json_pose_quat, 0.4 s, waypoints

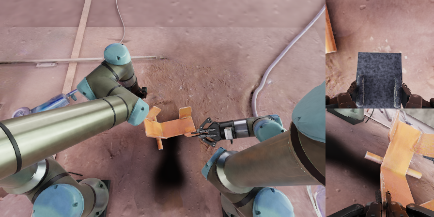R 265 -136 42, 0 89 -45, 89 21 40, 6. L 426 148 62, 0 0 -100, -1 100 0, 61. Camera 77 0 746, 40 1 -91, 1 -100 -1
{"right": {"position": [0.265, -0.136, 0.042], "rotation": [0.273, -0.446, -0.727, -0.445], "gripper": 0.006}, "left": {"position": [0.426, 0.148, 0.062], "rotation": [0.000, 0.004, -1.000, 0.002], "gripper": 0.061}}

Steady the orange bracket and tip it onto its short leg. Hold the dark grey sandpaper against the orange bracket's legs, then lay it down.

{"right": {"gripper": 0.000}, "left": {"position": [0.387, 0.079, 0.191], "rotation": [-0.008, -0.211, -0.977, 0.005], "gripper": 0.035}}
